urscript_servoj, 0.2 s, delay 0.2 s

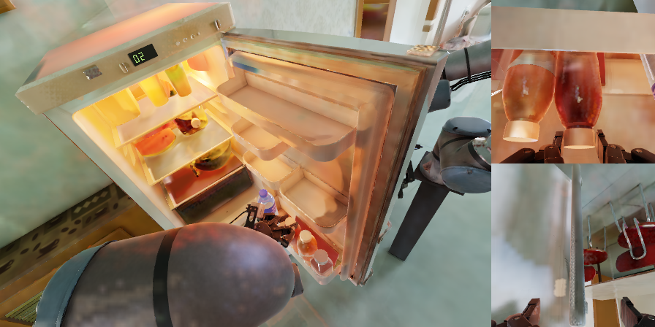R joints 107 -118 140 -94 -32 -110, 97 -43 240, -41 76 -50, -88 -47 0, 88. L joints 49 -71 145 -207 -136 39, 297 117 131, -12 -85 -50, 99 -14 -1, 39. Camera 12 381 808, 62 -39 -68, -69 -67 -25
servoj([1.8743, -2.0619, 2.4474, -1.6431, -0.5605, -1.9183]) # right
rq_move(0) # right
servoj([0.8629, -1.2338, 2.5346, -3.6085, -2.3816, 0.6847]) # left
rq_move(143) # left

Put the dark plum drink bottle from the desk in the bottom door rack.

rq_move(1) # right
servoj([0.8879, -1.2981, 2.5379, -3.5272, -2.3981, 0.7122]) # left
rq_move(100) # left
